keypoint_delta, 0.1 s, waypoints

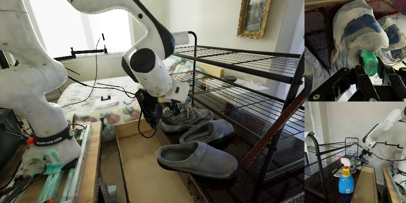R 78 313 587, 31 74 59, -34 -49 80, 27. Camera 427, -3 42 91, 100 7 0

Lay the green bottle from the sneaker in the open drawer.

R495478489491487521509513478
